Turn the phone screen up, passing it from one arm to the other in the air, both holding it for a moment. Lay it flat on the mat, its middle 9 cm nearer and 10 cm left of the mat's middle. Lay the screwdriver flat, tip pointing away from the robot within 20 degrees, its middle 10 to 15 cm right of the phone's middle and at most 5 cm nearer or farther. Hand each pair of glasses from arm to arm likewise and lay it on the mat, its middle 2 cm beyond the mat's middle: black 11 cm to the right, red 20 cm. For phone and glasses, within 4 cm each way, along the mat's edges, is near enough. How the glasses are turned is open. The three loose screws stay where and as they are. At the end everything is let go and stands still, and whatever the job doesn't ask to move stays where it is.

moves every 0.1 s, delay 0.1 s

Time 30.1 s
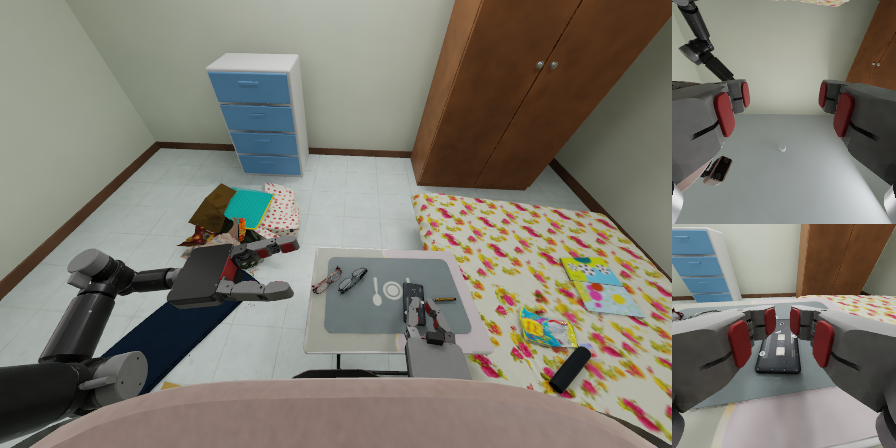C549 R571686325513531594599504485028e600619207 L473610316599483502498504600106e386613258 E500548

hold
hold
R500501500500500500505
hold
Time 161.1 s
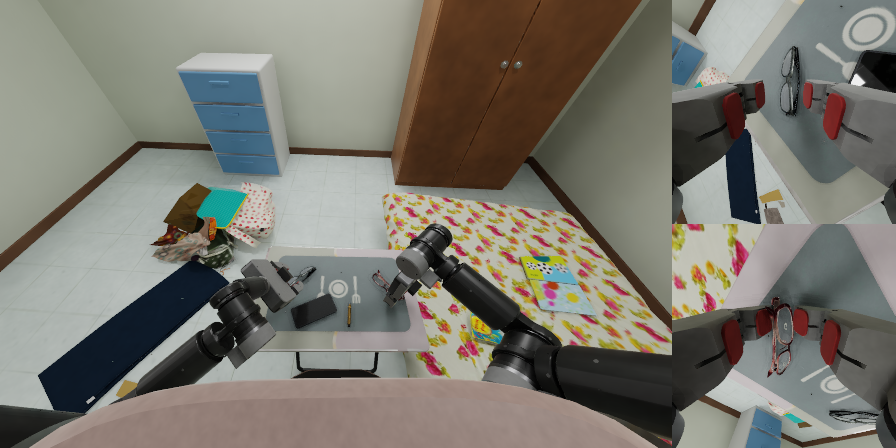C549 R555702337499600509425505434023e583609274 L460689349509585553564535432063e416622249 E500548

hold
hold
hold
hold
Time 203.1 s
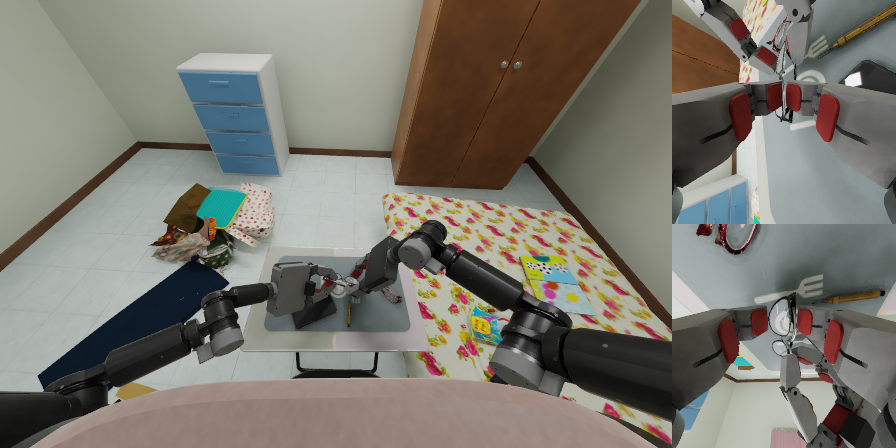C549 R514697348460590514472502404029e588603282 L498692348564563545482569430010e392619258 E500548

R500501500500500500505
hold
R500500500500500500506
R500500500500500500505
R500500500500500500505 L499499499500500500511
R500500500500500500506 L498499498500500500511
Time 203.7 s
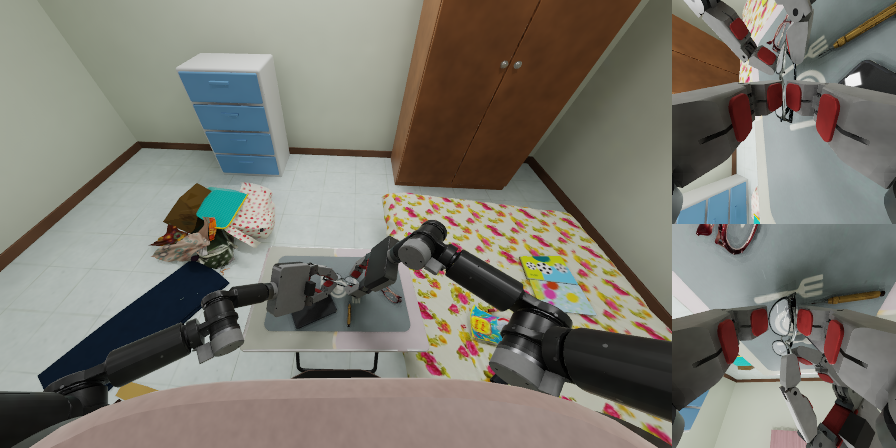C549 R514697348460590514472502404029e588603282 L499691348564562545482569430017e391619258 E500548

R500500500500500500506 L497497497500500500508
R500500500500500500505 L494495496500500501505
L493493496e498504490
L492493495e497504488
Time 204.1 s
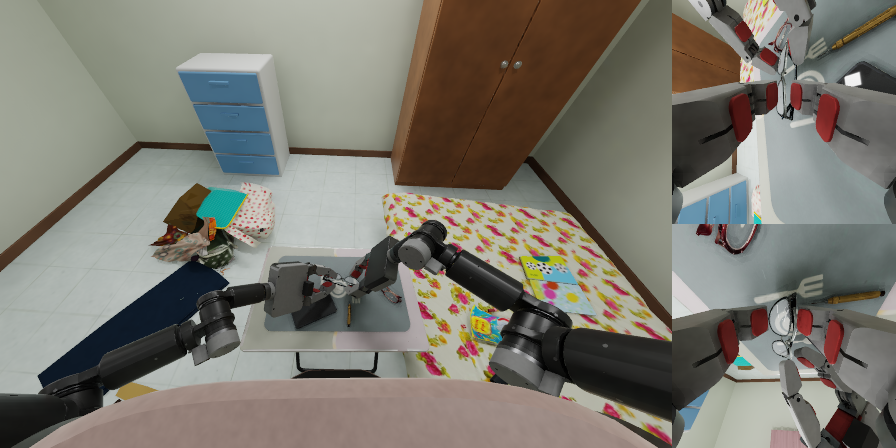C549 R514697348460590514472502404030e588603282 L496690347563563545481569430025e389619256 E500548

L486484490500500499531
L480476486500500499532
L477472484500500500535
L478469484500500500524
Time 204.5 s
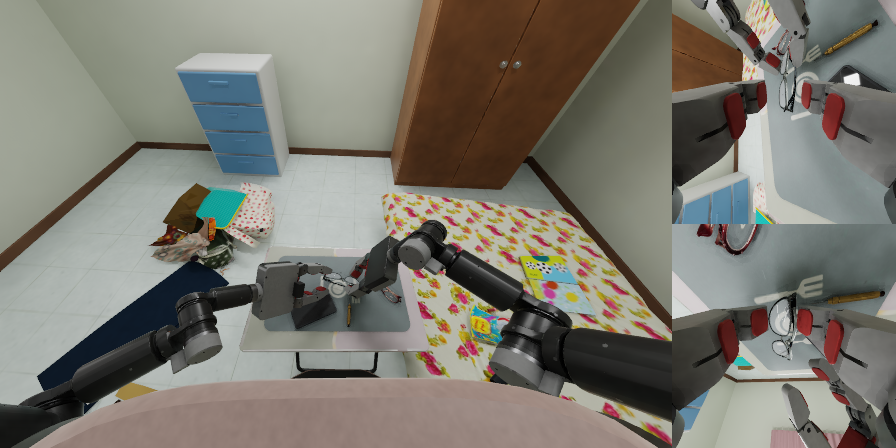C549 R514697348460590514472502404030e588603282 L489680342564562545482569430073e383620251 E500548

L485477489500500500508e488499490
L490485493e496501492
L496493497
L499498500
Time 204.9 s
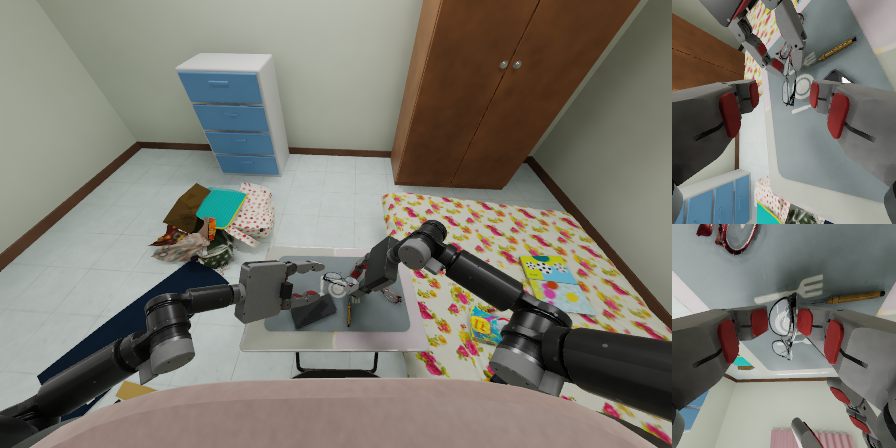C549 R514697348460590514472502404030e588603282 L484672338564562545482569430080e378619248 E500548

hold
hold
hold
hold
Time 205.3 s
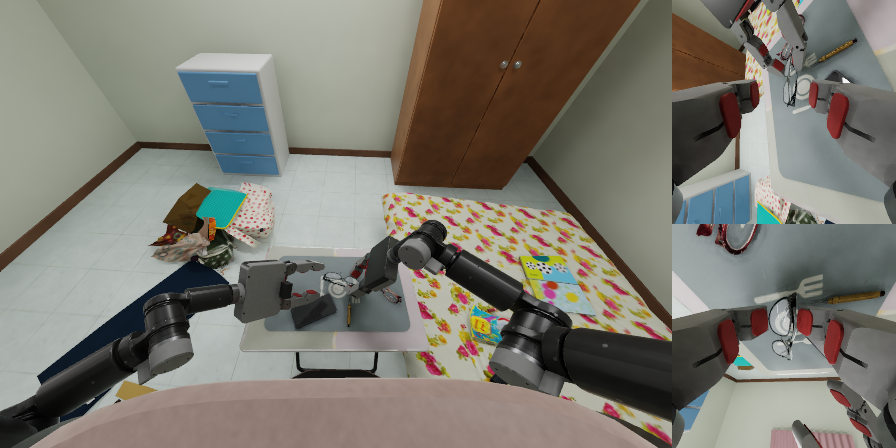C549 R514697348460590514472502404030e588603282 L484673338564562545482569430080e378619248 E500548

hold
hold
hold
hold
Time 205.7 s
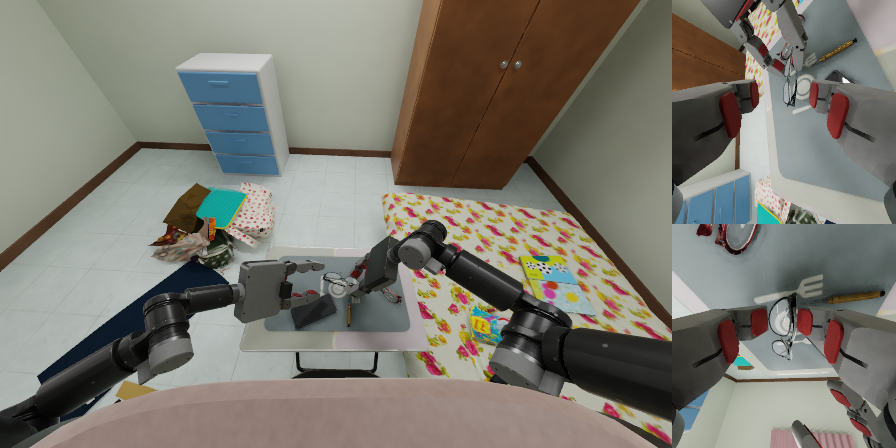C549 R514697348460590514472502404030e588603282 L484673338564562545482569430081e378619248 E500548

hold
hold
hold
R501500499500502500500
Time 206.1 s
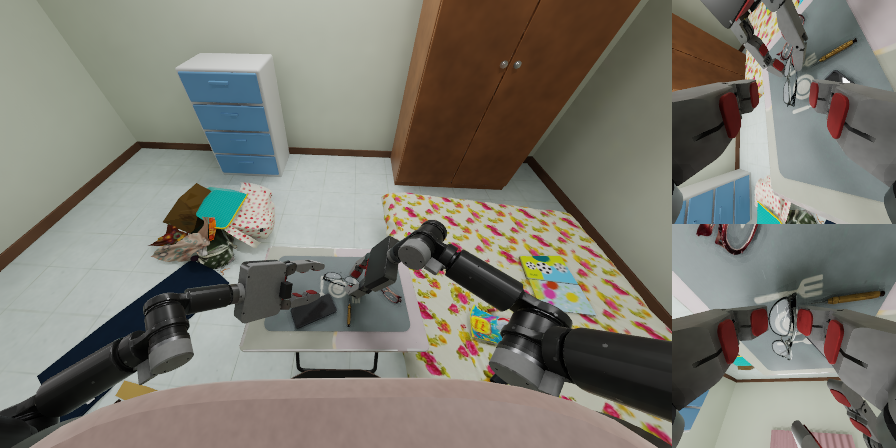C549 R514697348460590514472502404030e588603282 L484673338564562545482569430080e378619248 E500548

R501500499499504500500
R503501497498507501500
R504501496497511501500
R506501494496515501500
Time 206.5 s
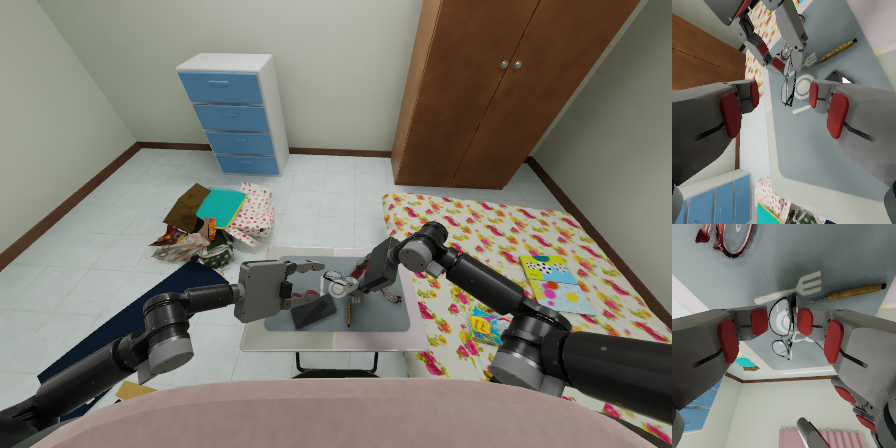C549 R515697347460590516462499408030e588606279 L484673338564562545482569430080e378619248 E500548

R507500494495518501500
R508501492494520502500
R508501492494522503500
R509502491494523502500
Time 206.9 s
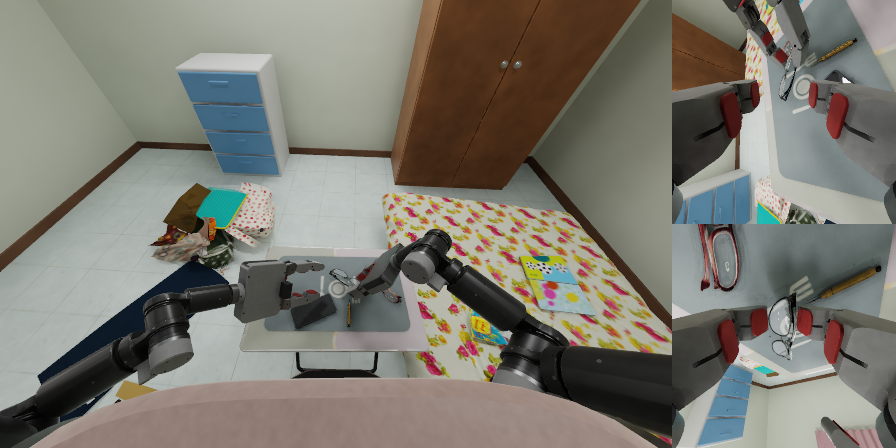C549 R519697345464591520436491424030e587611273 L484673338564562545482569430081e378619248 E500548

R509501491494524502500
R509502491494524502500
R509503491494523502500
R507503493494521502500e498505490
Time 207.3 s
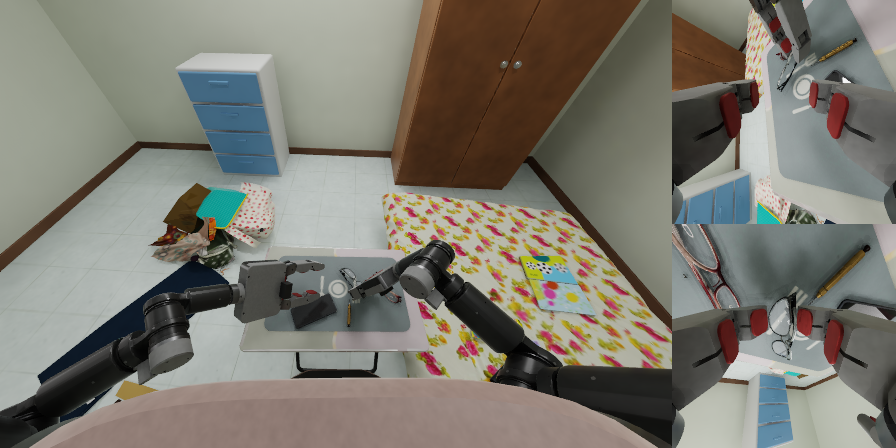C549 R523698342469592523416484448030e584614266 L484673338564562545482569430081e378619248 E500548

R507503493495519502505e501504493
R508503495496515501505
R505503495497513502500
R503501498498509501500
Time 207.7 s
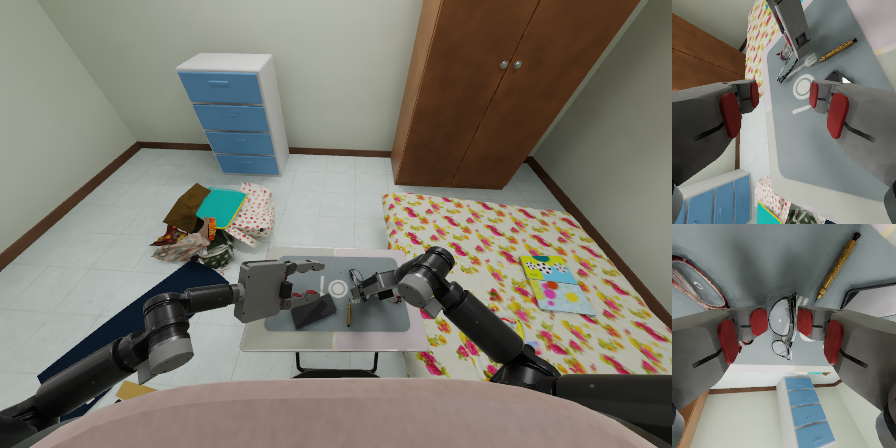C549 R526699339473593524406479475030e583616263 L484673338564562545482569430080e378619248 E500548

R503501498498505500500e506501502
R501500499499503500500e508501503
R502500501
hold
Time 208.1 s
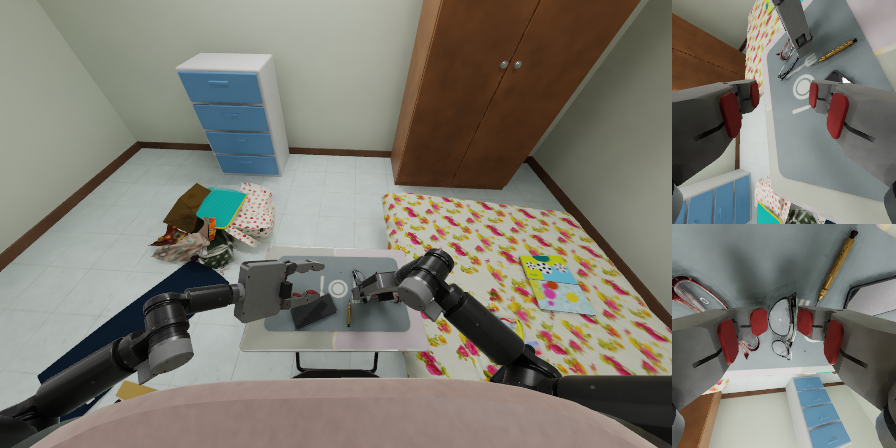C549 R527700338474594523404478480030e583616263 L484673338564562545482569430080e378619248 E500548

hold
hold
hold
hold
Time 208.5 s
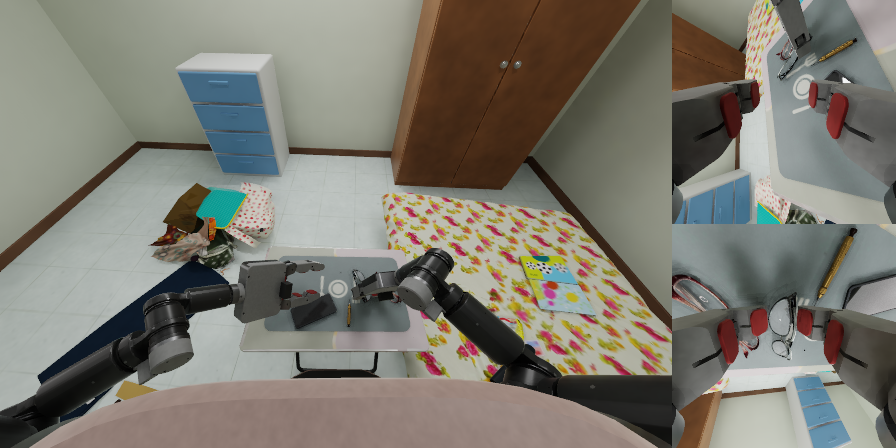C549 R527700338474594524404478480030e583616263 L484673338564562545482569430082e378619248 E500548

hold
hold
hold
hold
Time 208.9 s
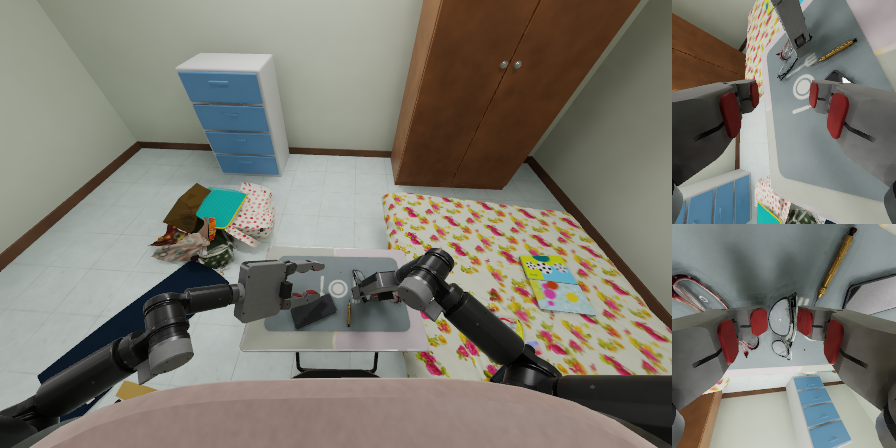C549 R527700338474594524404478480030e583616263 L484673338564562545482569430081e378619248 E500548

hold
hold
hold
hold
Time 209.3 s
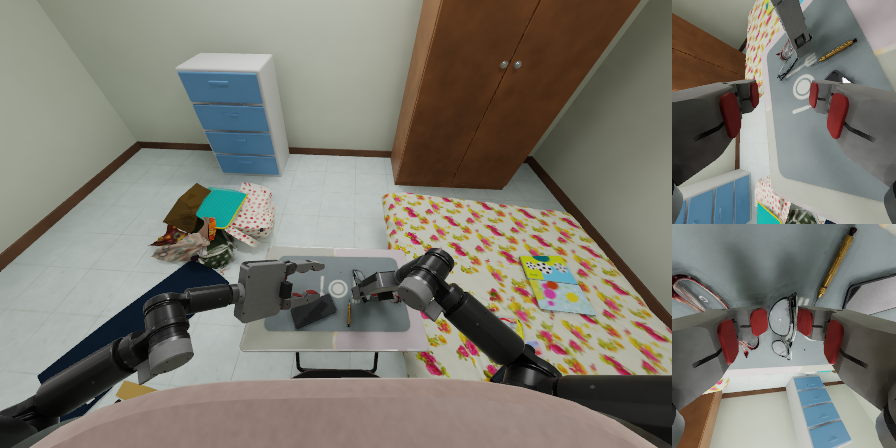C549 R527700338474594524404478480030e583616263 L484673338564562545482569430080e378619248 E500548

hold
hold
hold
hold
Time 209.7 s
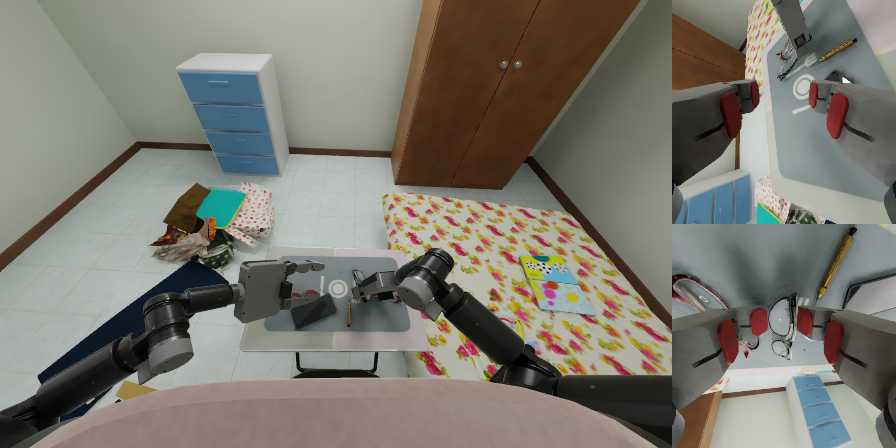C549 R527700338474594524404478480030e583616263 L484673338564562545482569430080e378619248 E500548

hold
hold
hold
hold
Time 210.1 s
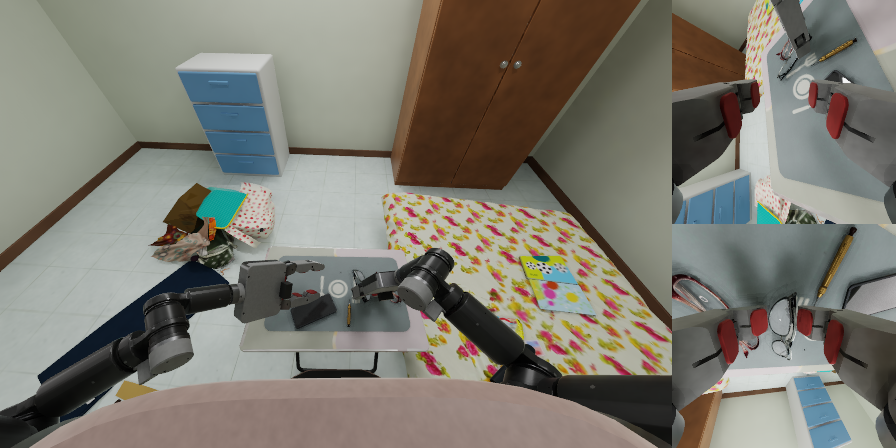C549 R527700338474594524404478480030e583616263 L484673338564562545482569430081e378619248 E500548

hold
hold
hold
hold
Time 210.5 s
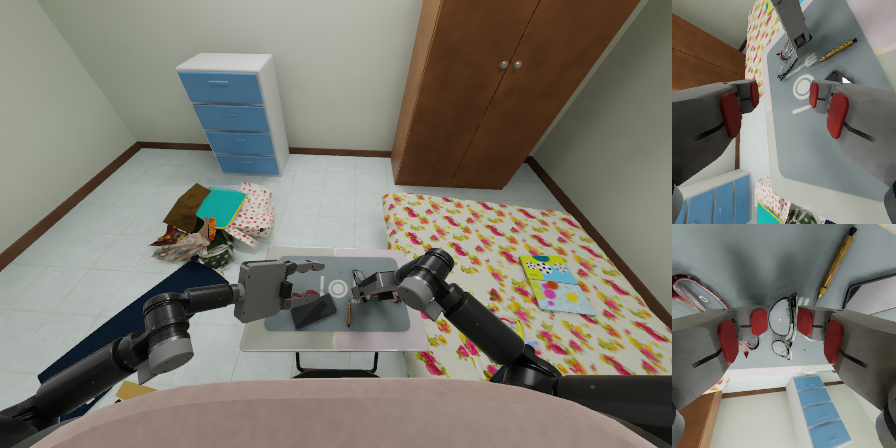C549 R527700338474594524404478480030e583616263 L484673338564562545482569430081e378619248 E500548

hold
hold
hold
hold
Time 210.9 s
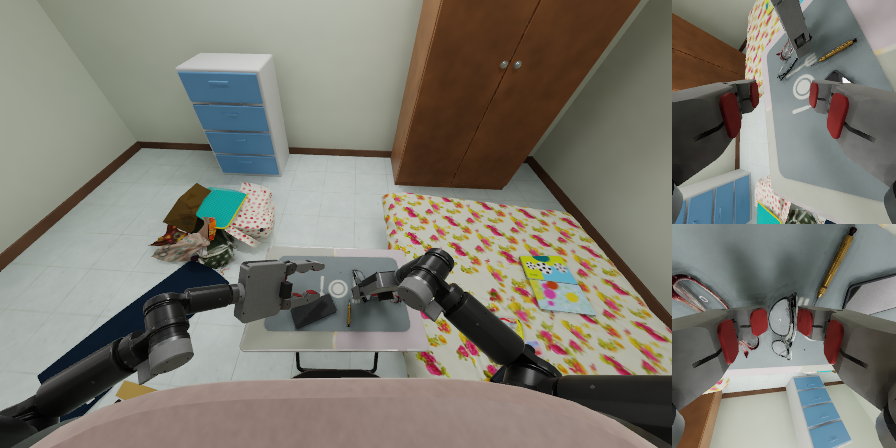C549 R527700338474594524404478480030e583616263 L484673338564562545482569430080e378619248 E500548

hold
hold
hold
hold
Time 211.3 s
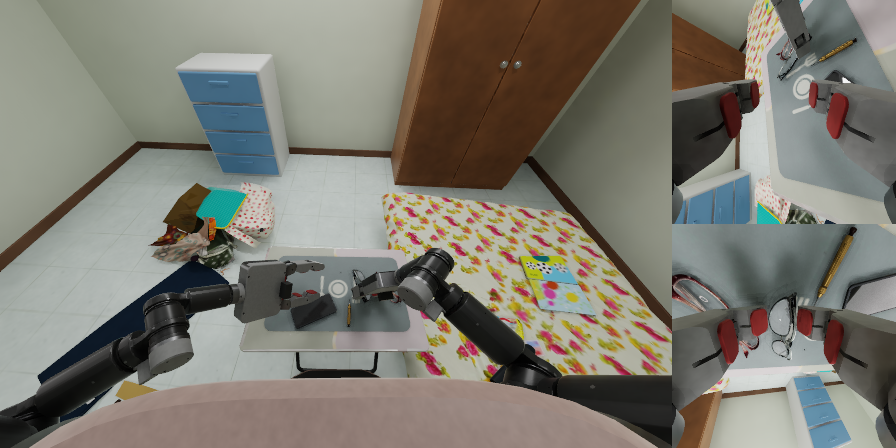C549 R527700338474594524404478480030e583616263 L484673338564562545482569430080e378619248 E500548

hold
hold
hold
hold
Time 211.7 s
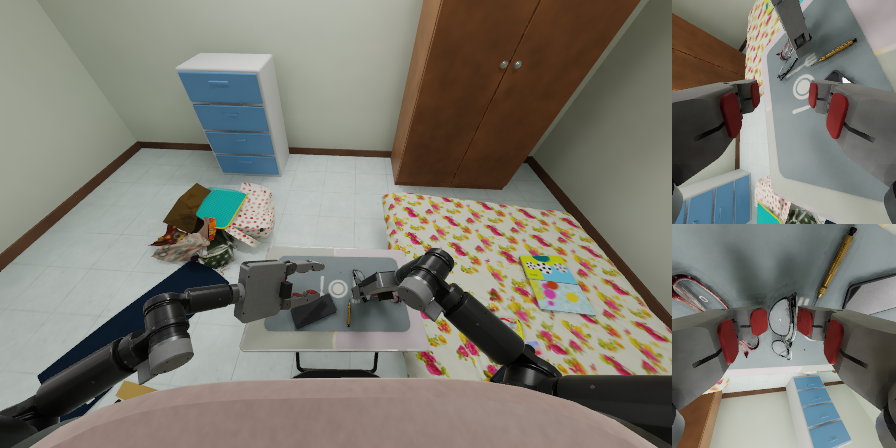C549 R527700338474594524404478480030e583616263 L484673338564562545482569430081e378619248 E500548

hold
hold
hold
hold
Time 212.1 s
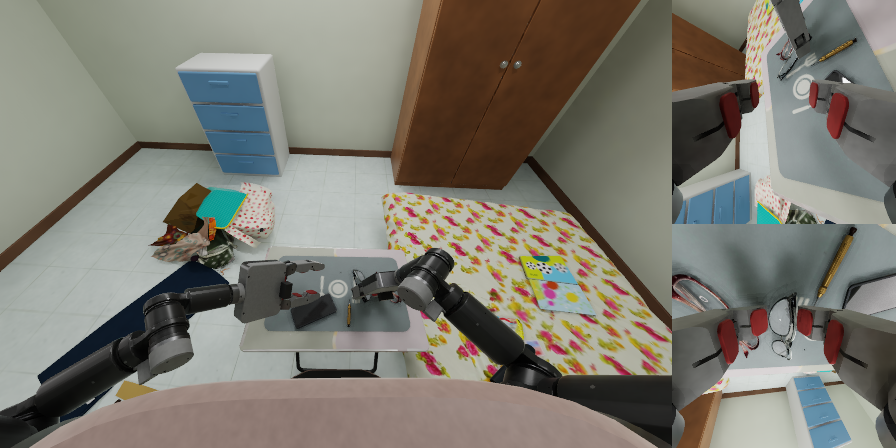C549 R527700338474594524404478480030e583616263 L484673338564562545482569430081e378619248 E500548

hold
hold
hold
hold
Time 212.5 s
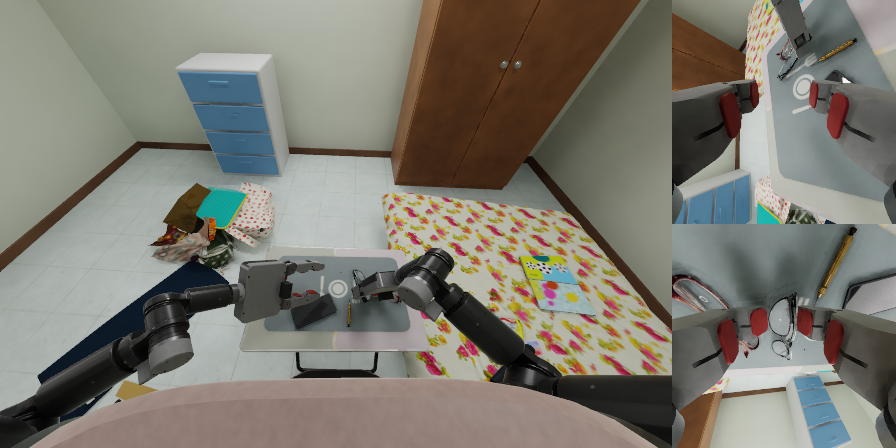C549 R527700338474594524404478480030e583616263 L484673338564562545482569430080e378619248 E500548

hold
hold
hold
hold
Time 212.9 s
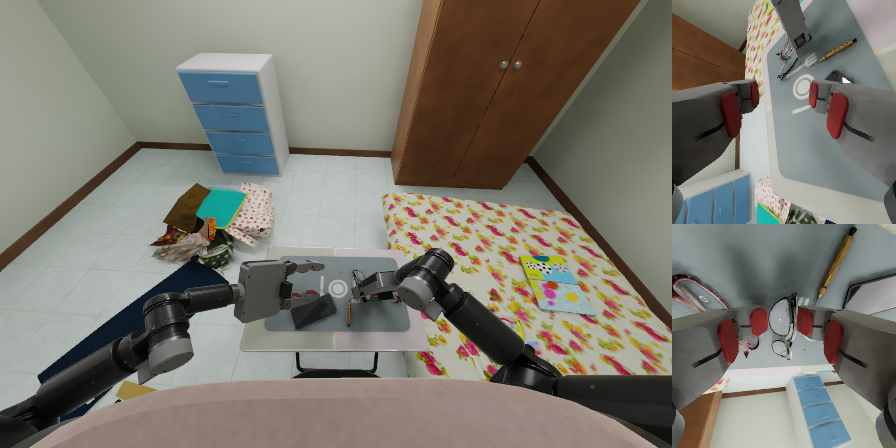C549 R527700338474594524404478480030e583616263 L484673338564562545482569430080e378619248 E500548

hold
hold
hold
hold
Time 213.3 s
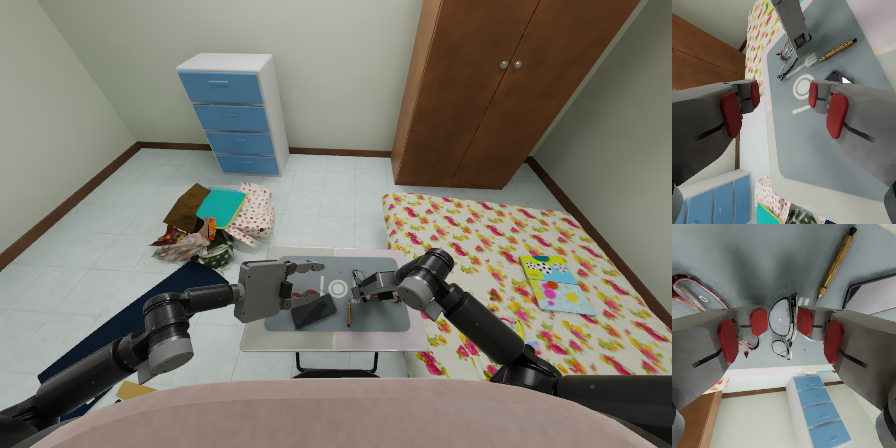C549 R527700338474594524404478480030e583616263 L484673338564562545482569430081e378619248 E500548

hold
hold
hold
hold
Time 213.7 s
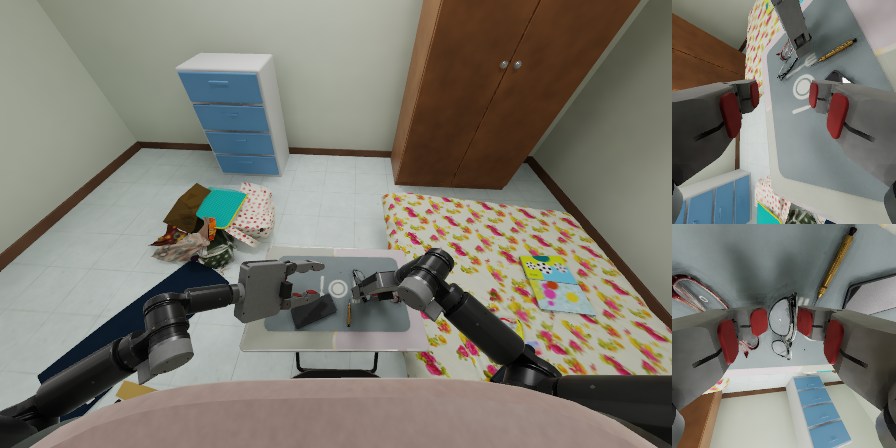C549 R527700338474594524404478480030e583616263 L484673338564562545482569430082e378619248 E500548

hold
R499503499
R499506499
R500504499
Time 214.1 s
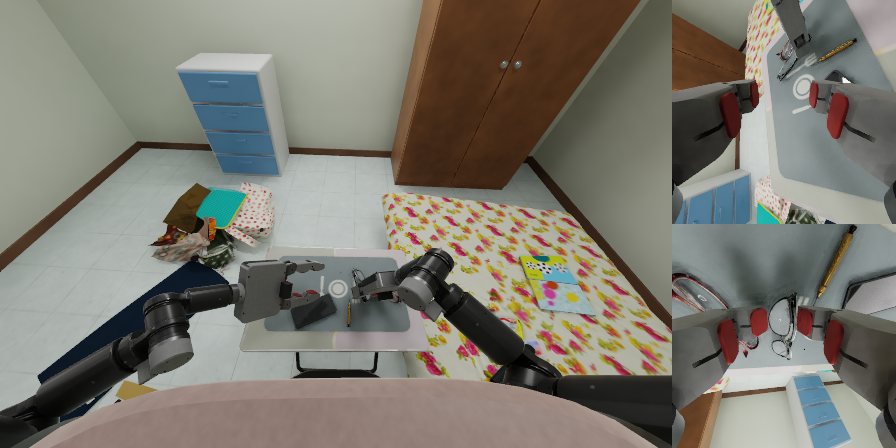C549 R526700339474593524404478480030e583616263 L484673338564562545482569430081e378619248 E500548

Re505501500
hold
hold
hold
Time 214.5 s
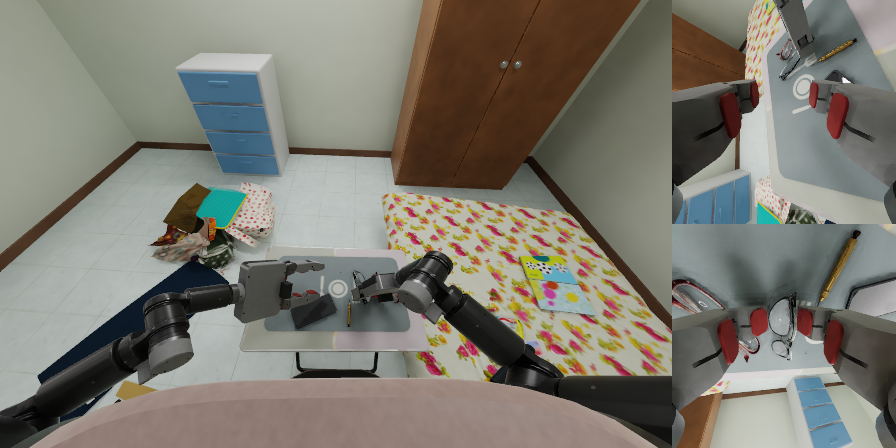C549 R527702338474594523404478481030e584616263 L484673338564562545482569430080e378619248 E500548

hold
hold
hold
hold
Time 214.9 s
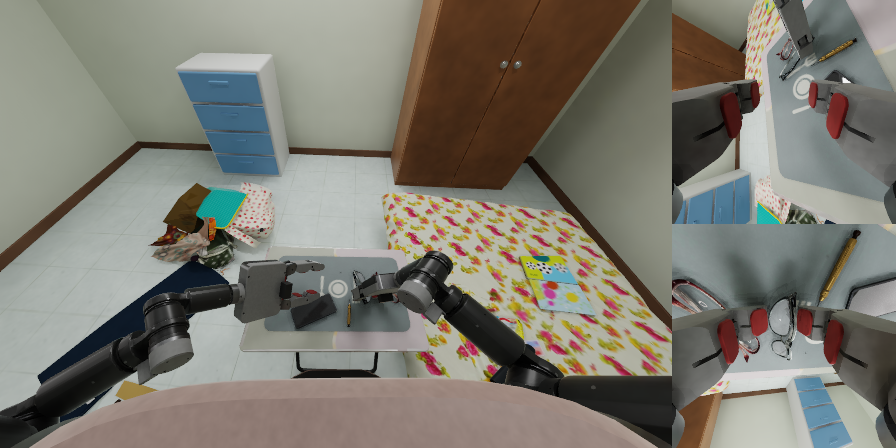C549 R527702338474594523404478481030e584616263 L484673338564562545482569430080e378619248 E500548

hold
R500499500500500500520
R500497499500500500520
R500496499501500501517
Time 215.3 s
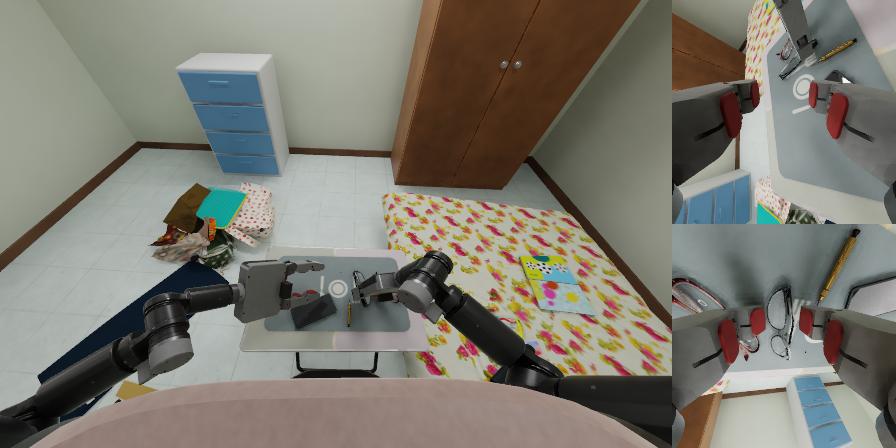C549 R527701338474594524404478481048e584616263 L484673338564562545482569430082e378619248 E500548

R501497499500500500514
R502498498e508500505
R501496499e509500505
R505489498
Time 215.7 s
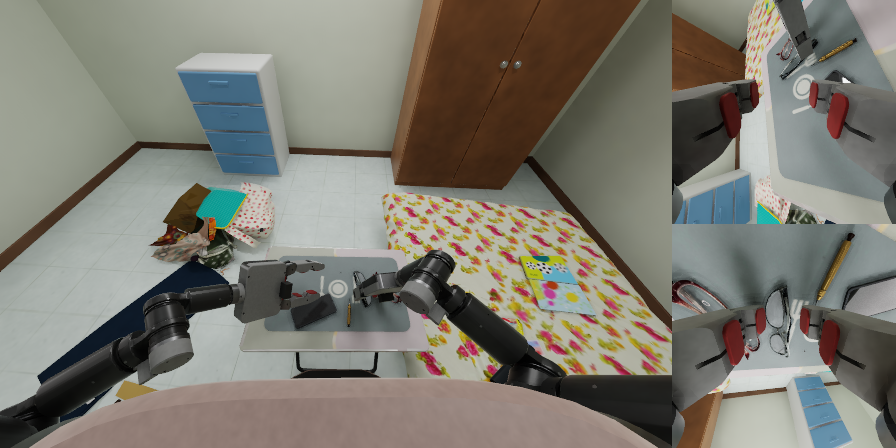C549 R527699337474594524404478481056e586617263 L484673338564562545482569430081e378619248 E500548

R505482496500500500505
R506471494500500501515
R508462492501500501520
R507461493501500500513
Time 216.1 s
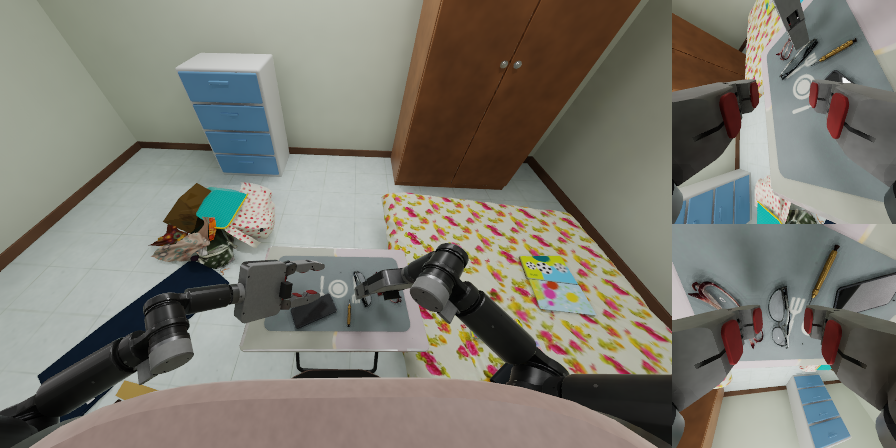C549 R530687335473593524404478481075e586616264 L484673338564562545482569430080e378619248 E500548

R505463494500500500507
R503473497
R502482499
R501492499
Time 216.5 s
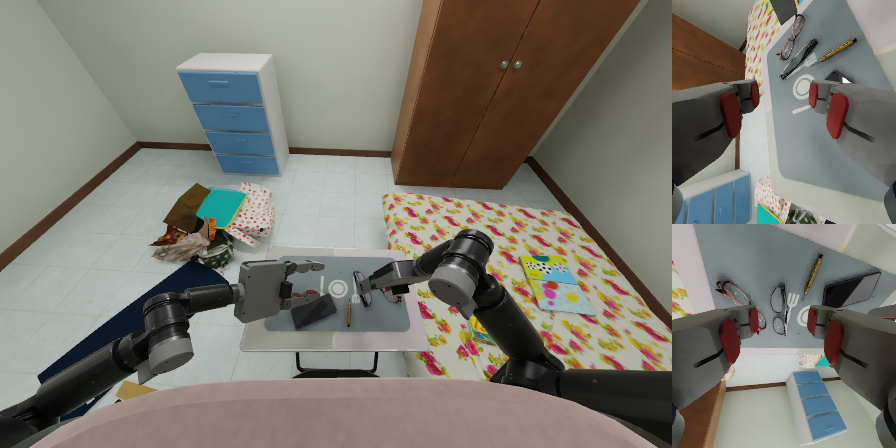C549 R532677333474593524404478481080e585615266 L484673338564562545482569430080e378619248 E500548

R500498500
hold
hold
hold
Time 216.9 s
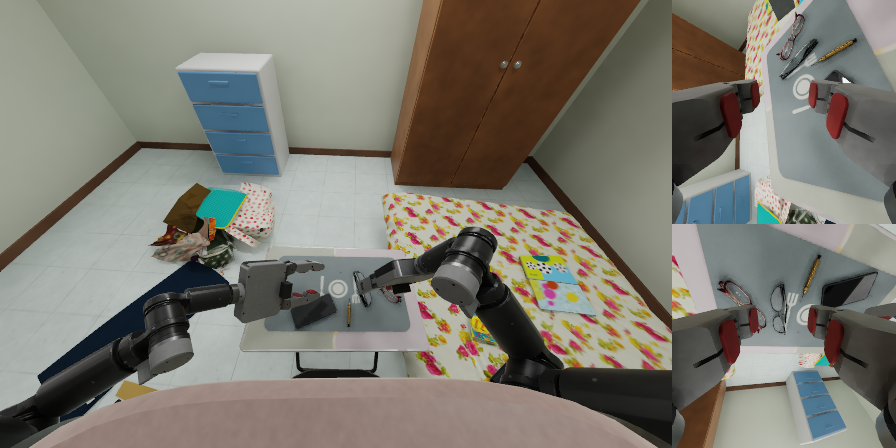C549 R532675333474593524404478481079e585615267 L484673338564562545482569430082e378619248 E500548

hold
hold
hold
hold
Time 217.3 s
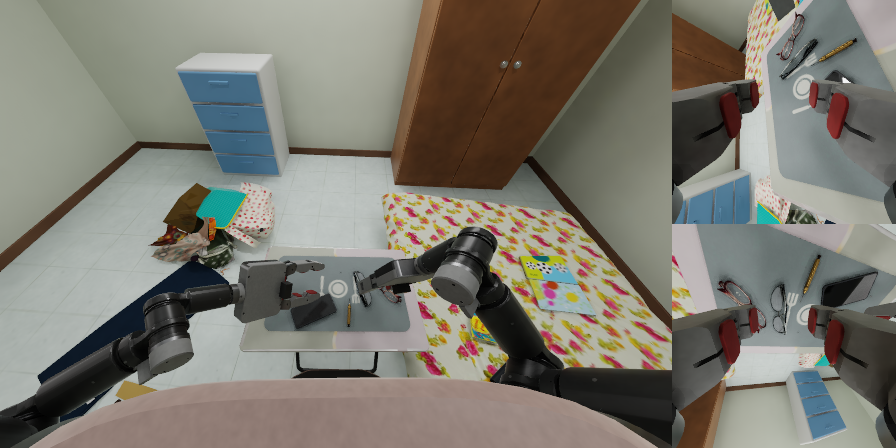C549 R532675333474593524404478481079e585615267 L484673338564562545482569430081e378619248 E500548

hold
hold
hold
hold
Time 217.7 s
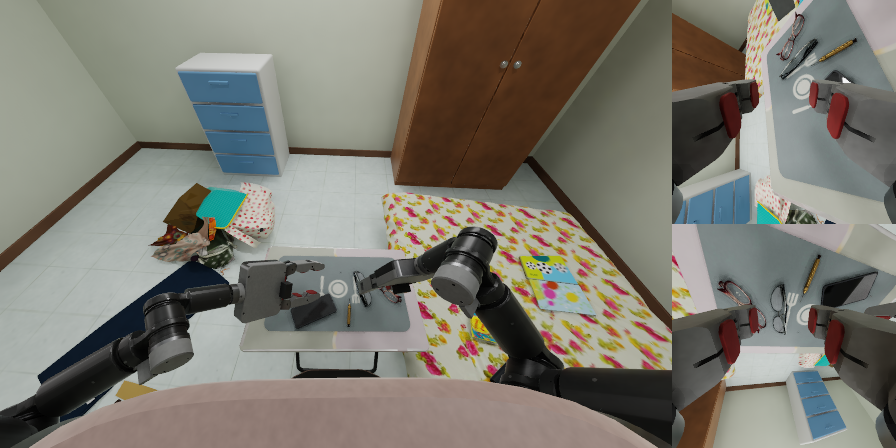C549 R532675333474593524404478481080e585615267 L484673338564562545482569430081e378619248 E500548

hold
hold
hold
hold
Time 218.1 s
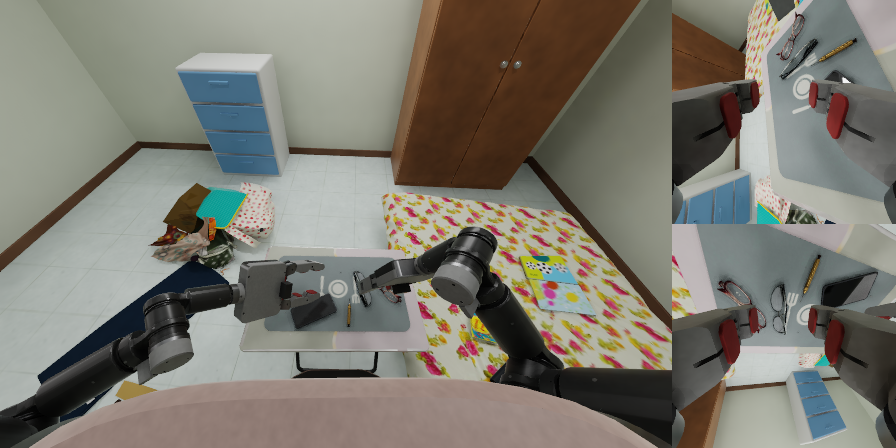C549 R532675333474593524404478481080e585615267 L484673338564562545482569430080e378619248 E500548

hold
hold
hold
hold
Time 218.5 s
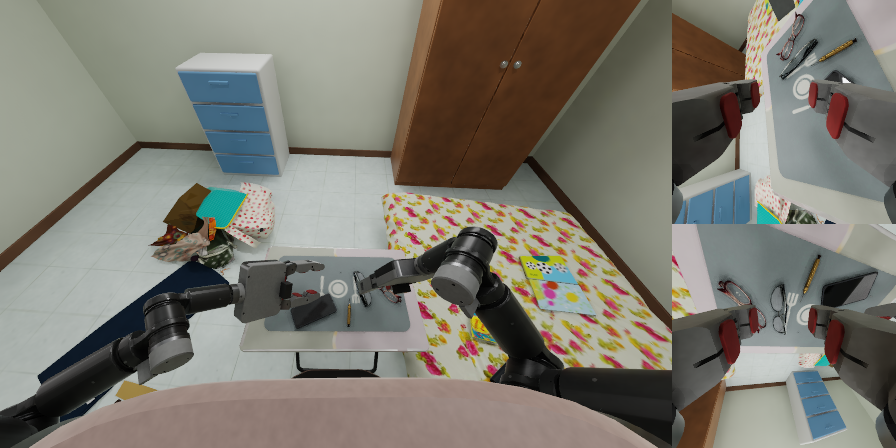C549 R532675333474593524404478481080e585615267 L484673338564562545482569430081e378619248 E500548

hold
hold
hold
hold
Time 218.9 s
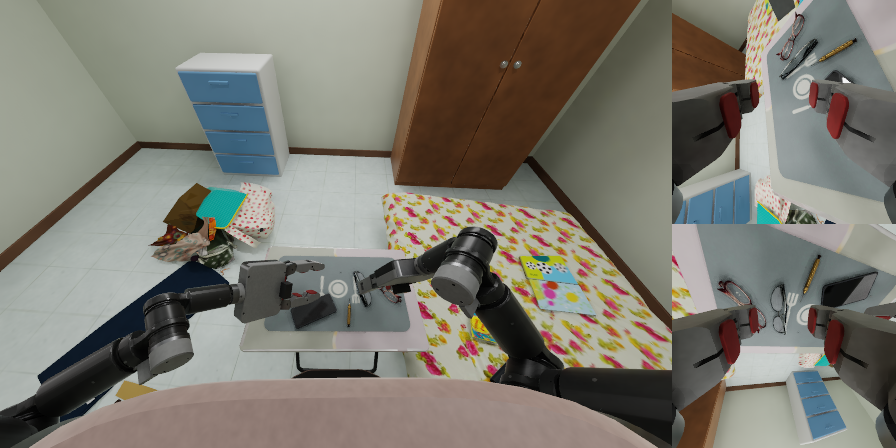C549 R532675333474593524404478481080e585615267 L484673338564562545482569430081e378619248 E500548

hold
hold
hold
hold
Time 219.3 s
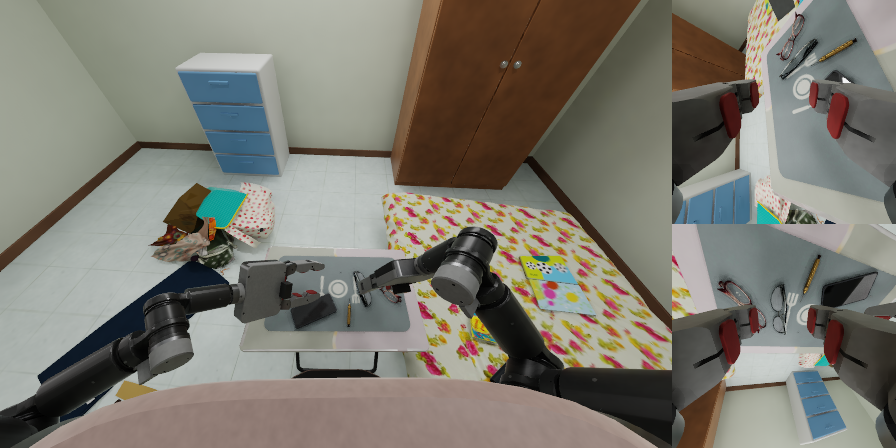C549 R532675333474593524404478481081e585615267 L484673338564562545482569430080e378619248 E500548

hold
hold
hold
hold
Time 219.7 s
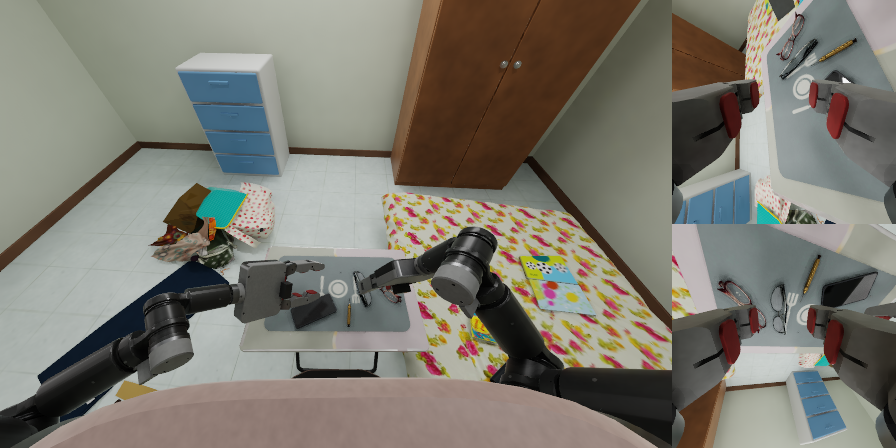C549 R532675333474593524404478481080e585615267 L484673338564562545482569430080e378619248 E500548

hold
hold
hold
hold
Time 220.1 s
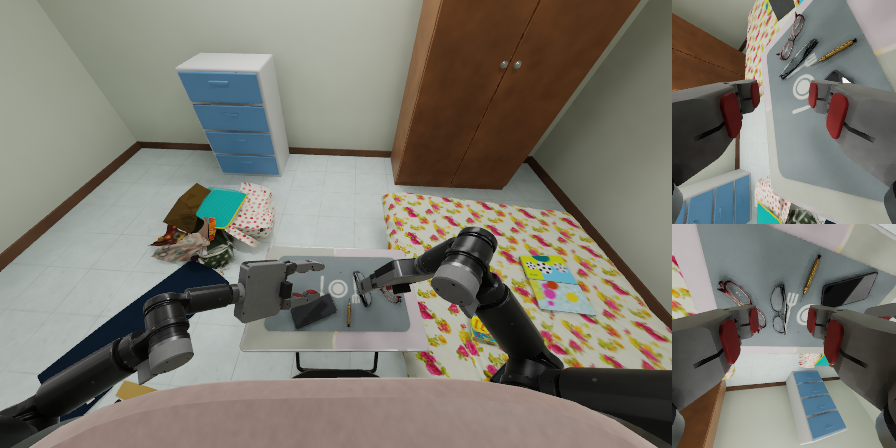C549 R532675333474593524404478481081e585615267 L484673338564562545482569430081e378619248 E500548

hold
hold
hold
hold
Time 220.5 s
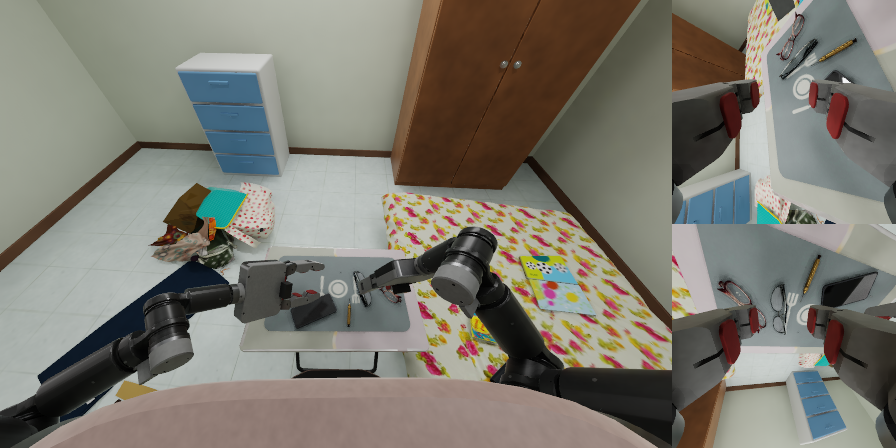C549 R532675333474593524404478481080e585615267 L484673338564562545482569430081e378619248 E500548

hold
hold
hold
hold
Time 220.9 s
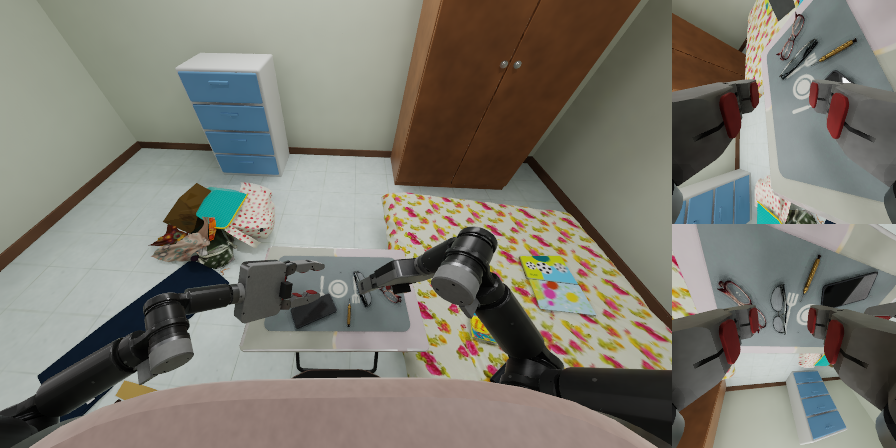C549 R532675333474593524404478481080e585615267 L484673338564562545482569430081e378619248 E500548

hold
hold
hold
hold
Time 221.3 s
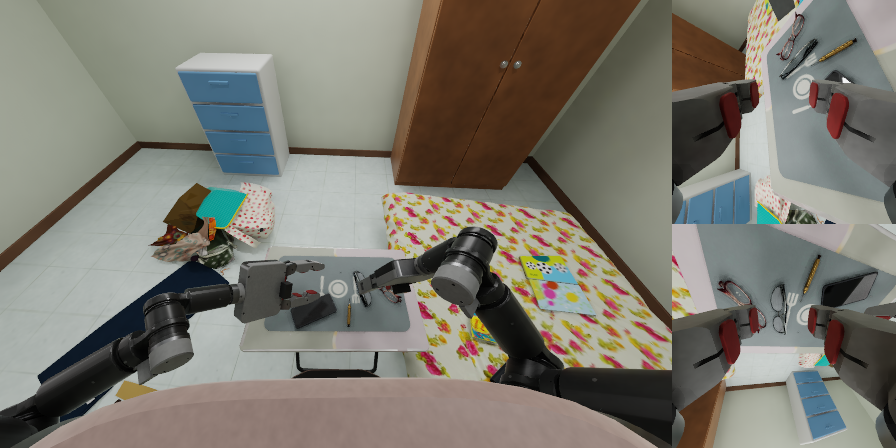C549 R532675333474593524404478481080e585615267 L484673338564562545482569430081e378619248 E500548

hold
hold
hold
hold
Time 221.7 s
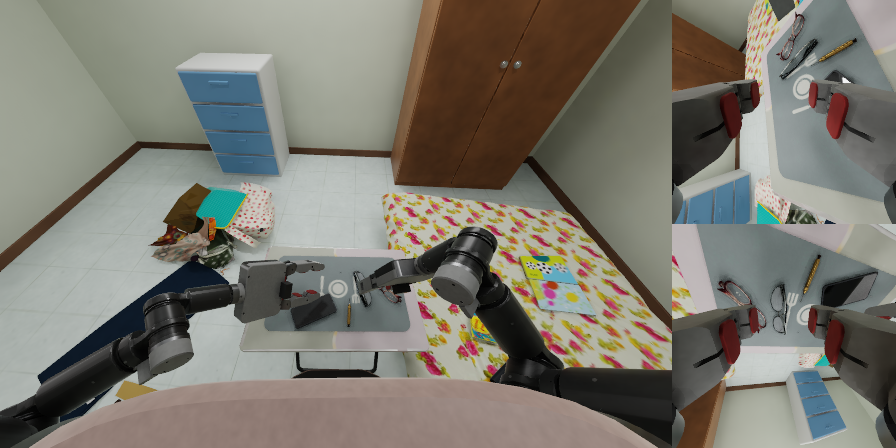C549 R532675333474593524404478481080e585615267 L484673338564562545482569430080e378619248 E500548

hold
hold
hold
hold
